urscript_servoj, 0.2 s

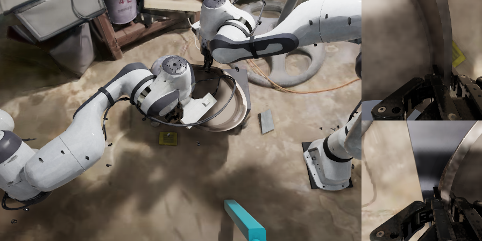R joints 45 16 12 -109 -3 123 -20, 336 -145 204, -3 -2 -100, -97 24 3, 13. L joints 47 -60 -100 -89 -60 99 -98, 119 -22 202, -1 -2 -100, -72 70 -1, 18. Camera -284 -29 1123, 39 1 -92, -3 -100 -2
servoj([0.7813, 0.2772, 0.2119, -1.8985, -0.0574, 2.1383, -0.3521]) # right
rq_move(216) # right
servoj([0.8160, -1.0412, -1.7473, -1.5455, -1.0471, 1.7285, -1.7031]) # left
rq_move(202) # left

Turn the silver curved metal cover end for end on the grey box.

servoj([0.8055, 0.1987, 0.2095, -2.0071, -0.0415, 2.1767, -0.1704]) # right
rq_move(254) # right
servoj([0.7453, -1.0062, -1.7230, -1.6512, -1.0254, 1.7651, -1.5101]) # left
rq_move(254) # left
